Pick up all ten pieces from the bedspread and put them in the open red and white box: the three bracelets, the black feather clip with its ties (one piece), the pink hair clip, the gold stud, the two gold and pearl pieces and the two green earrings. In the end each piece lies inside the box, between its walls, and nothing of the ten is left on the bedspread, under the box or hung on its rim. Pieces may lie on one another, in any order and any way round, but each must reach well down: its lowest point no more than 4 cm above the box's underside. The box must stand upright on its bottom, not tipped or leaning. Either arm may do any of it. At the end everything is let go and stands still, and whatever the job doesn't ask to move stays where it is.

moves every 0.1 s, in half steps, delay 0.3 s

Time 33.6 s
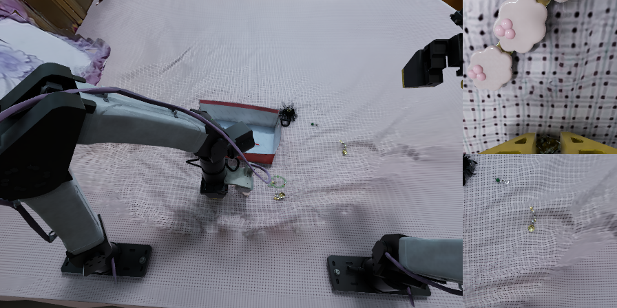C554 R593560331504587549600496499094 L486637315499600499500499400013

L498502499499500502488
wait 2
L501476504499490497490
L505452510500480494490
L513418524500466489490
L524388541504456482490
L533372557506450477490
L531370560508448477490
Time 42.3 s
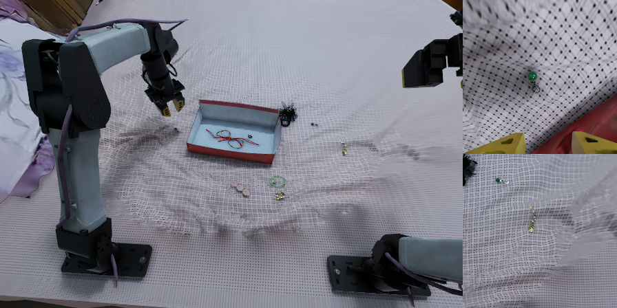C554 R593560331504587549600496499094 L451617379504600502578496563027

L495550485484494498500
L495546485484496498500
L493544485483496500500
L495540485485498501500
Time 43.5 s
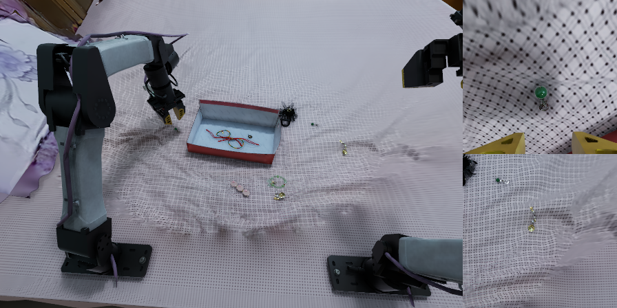C554 R593560331504587549600496499094 L450625378505600495575500567027

hold
hold
hold
hold
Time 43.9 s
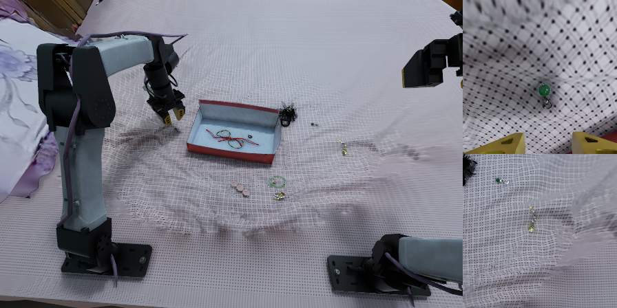C554 R593560331504587549600496499094 L450625377505600494575501567027

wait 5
L496514505
L491528507
L493530508
L492536510
L493538512
L492542510
L494540511
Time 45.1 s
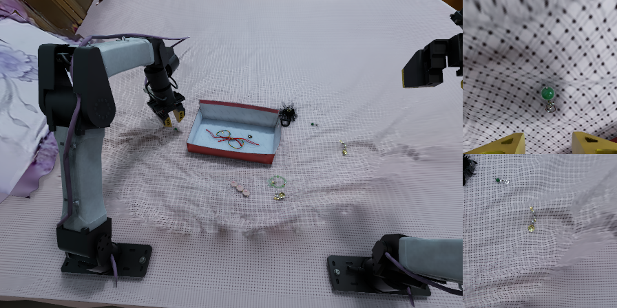C554 R593560331504587549600496499094 L449627377505600493575501566027

L494538511
L495538509
L494538506
L494540504
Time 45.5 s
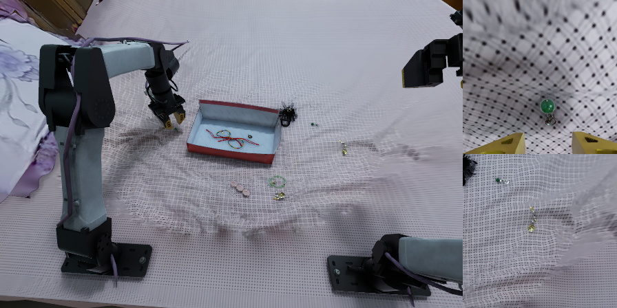C554 R593560331504587549600496499094 L449630377505600494575500566027

L495536507
L495532507
L495526507
L494522504
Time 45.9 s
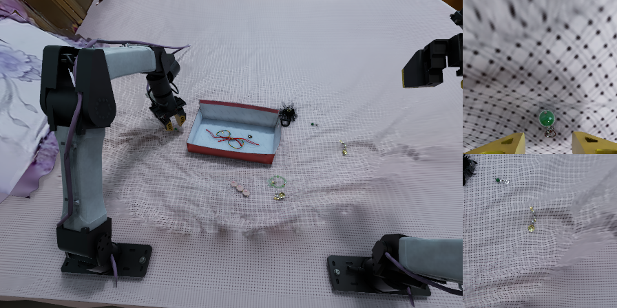C554 R593560331504587549600496499094 L449633377505600494575500566027

L494522504
L495520502
L495518502
L496512501
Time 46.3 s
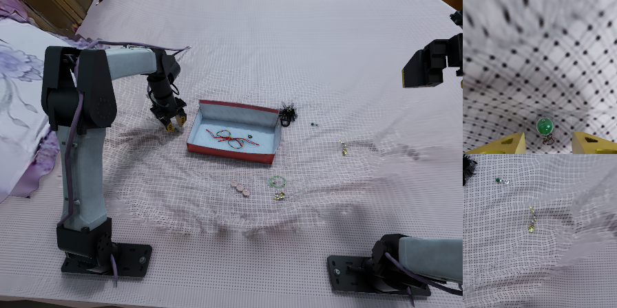C554 R593560331504587549600496499094 L449634378505600495575500566027

L497504501
hold
hold
L499500502500500500473
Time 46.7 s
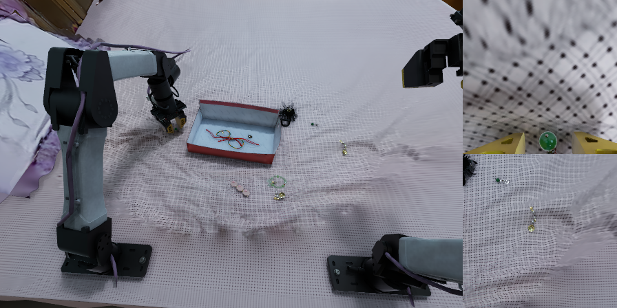C554 R593560331504587549600496499094 L448636378505600494575500566027

L499500502500500500473
L500500500500500500490
L500498500500500500493
L500498500500500500493
L500498500500500500493
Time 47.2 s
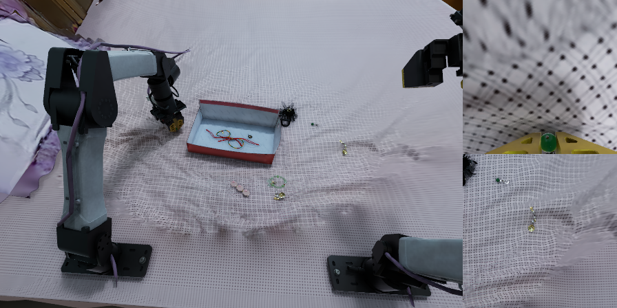C554 R593560331504587549600496499094 L448636378506600494575500566008

L506474500503508503493
L513452498506518506493
L524414498513530511493
L533380502519540513493
L544352501525546513493
L547334500530548511493
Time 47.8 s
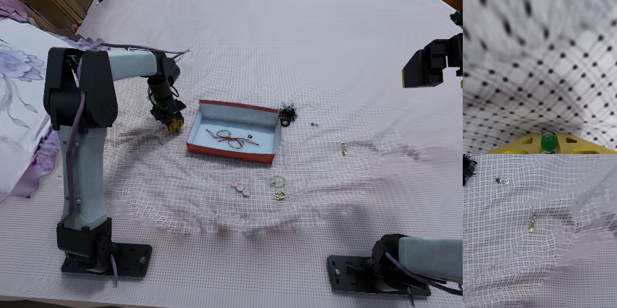C554 R593560331504587549600496499094 L448636378505600493577501564008

L551336495532548512493
L557348489529548513493
L567380486526544511493
L574408484524542509493
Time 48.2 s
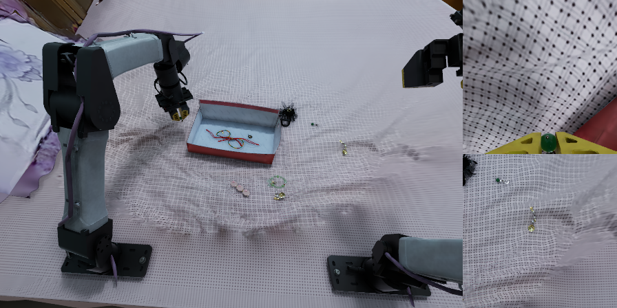C554 R593560331504587549600496499094 L456621378500600502589499546008

L561428484521532508493
L562452488523530506493
L566468494528530504493
L564478500530530500493
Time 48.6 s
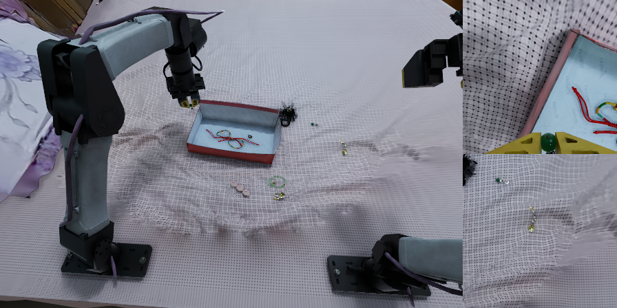C554 R593560331504587549600496499094 L468609376498599512597499524008

L568494501530532498493
L569500510534532495493
L565500515534528493493
L568502518535530491493
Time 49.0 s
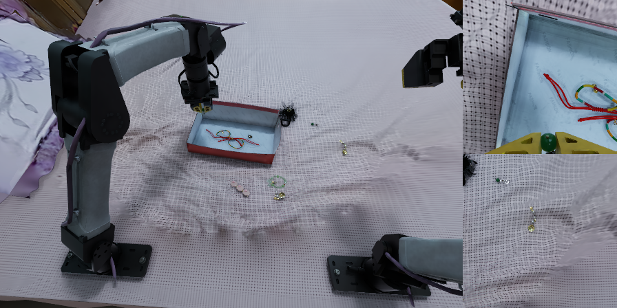C554 R593560331504587549600496499094 L478612372497599516600502508008

L573502520538532488493
L569498521536530488493
L569496521535524487493
L567490527530516488493
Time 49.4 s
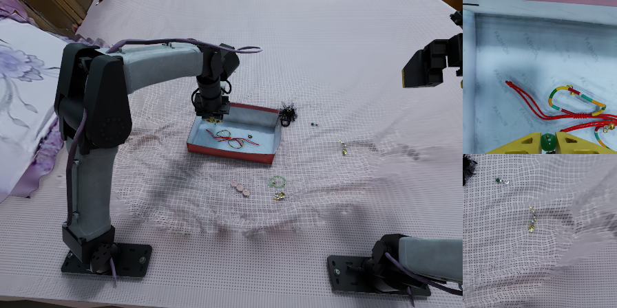C554 R593560331504587549600496499094 L486621370499597522600502493008

L561490525528510489493
L554494522522506491493
L539502514515504495493
L533510510511502498493
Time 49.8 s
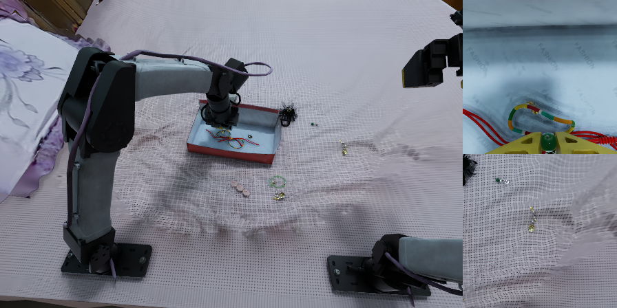C554 R593560331504587549600496499094 L494627370506595530598500481008

L527508508509500499493
L527504508509500499493
L527500508510500497493
L529496508510498497493
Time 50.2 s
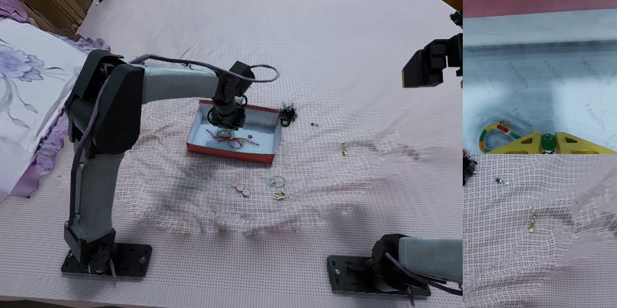C554 R593560331504587549600496499094 L498629371508594534598499478008

L530494511510498495493
L530494511510496495493
L527488512510496495493
L524482515511496493493
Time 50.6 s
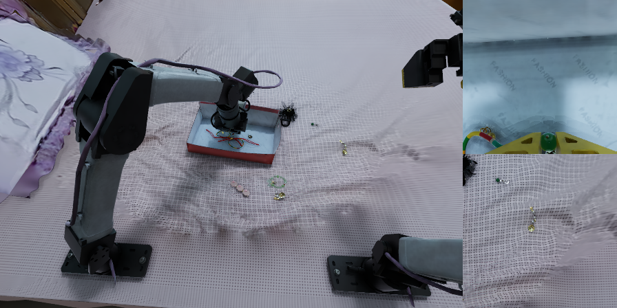C554 R593560331504587549600496499094 L500633370508594533597500477008

L524482515511498493493
L522482515511498493493
L522482515510498495493
L523482513508498495493
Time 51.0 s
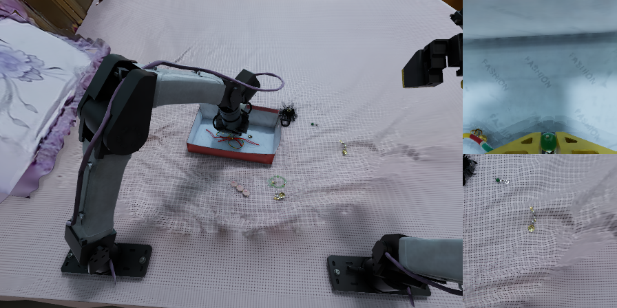C554 R593560331504587549600496499094 L501634370507594533598501478008

L519482511508498495493
L512484509506500496493
L504488506
L499490504
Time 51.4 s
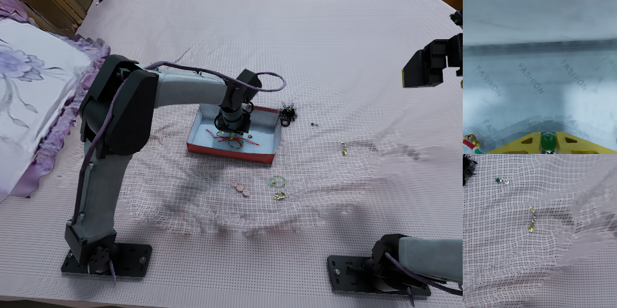C554 R593560331504587549600496499094 L503633370508593535598500478008

L499492504
L499492502
L499494502
L499494502
L498494499
L498496499
L500496500
L500496500
L501496498
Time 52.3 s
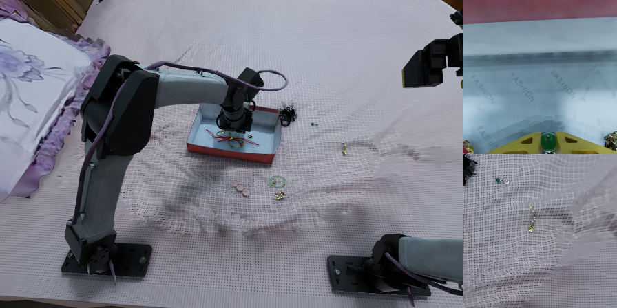C554 R593560331504587549600496499094 L504633371509592537598499478008

L501496498
L501496498
L498496499
L498496499
hold
R499526508494500500489 L501496498500500500516
R498552516487500502489 L501496498500500500516
R499578525480500501477 L483484494502498501513
R501590532478502501483 L467472490
R502586535481502499491 L457464484
R502584535482504498483 L439462482502496501500
R502582535484504498483 L425464479499494502500
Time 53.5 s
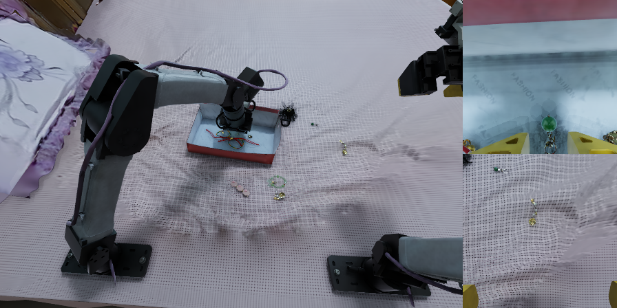C554 R593568333502591542600498500071 L504631371510592538598499478022

R502586535481504499490 L418466474499494504500
R503588533481504499482 L422462476499496504500
R503588533479502499482 L423462472499496504500
R502588530479502499491 L422466469498496506500
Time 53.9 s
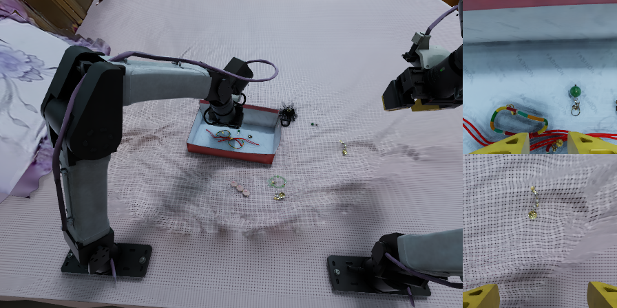C554 R592581337501595532600499501050 L495622368510591540598498480022

R503562522485502499500 L443486475496498505500
R501562520485502499500 L443488475496498505500
R499568519484502498500 L439486474494498506500
R498584523479502499500 L424478468494498506500
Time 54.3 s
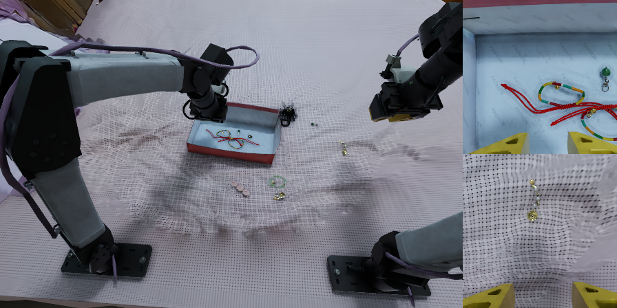C554 R592594342500598521600500501033 L485612365510590543599498483022

R499570515481502499500 L442484477494498504500
R500568511481502499500 L444482473494500504500
R500566513482502498500 L443486471492500504500
R498580516479502499500 L429482466492498505500
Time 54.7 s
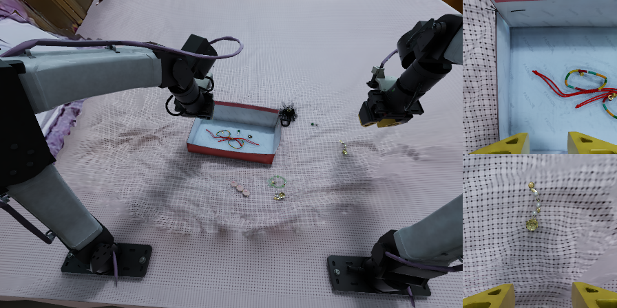C554 R592604347500599514600500501033 L476606363508589545599498485022

R498562512484502498500 L444490471492500504500
R500548511488502498500 L449486471493500502500
R502534513490502498500 L446490467490502503500
R501540515488500498500 L434484465490500503500
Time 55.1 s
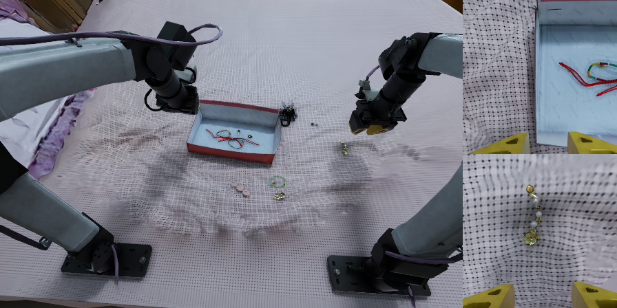C554 R592615350499600505600501500033 L467598360507588547599499488022

R500534511488500498500 L451490471490500503500
R499520502492500497500 L453488470491502501500
R501504498 L451488471491502501500
L436476470491500501500
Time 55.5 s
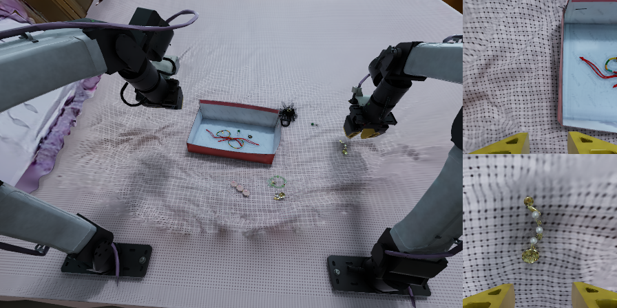C554 R592621352499600500600501500033 L457592358505588548599500490022

L455482477494500500500
L458476476494502500500
L457470478
L441458476496500499500
